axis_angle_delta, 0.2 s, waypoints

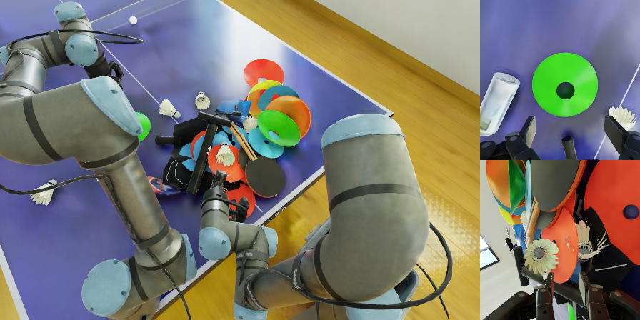R 367 96 102, 87 9 -49, -49 31 -81, 36. L 636 507 184, -1 -1 -100, 90 -43 -1, 88. Camera -102 -10 922, 55 4 -83, 7 -100 0

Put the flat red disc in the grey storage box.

right position: 1.6 0.0 -1.1; gripper: 3.6
left position: 0.0 0.0 0.0
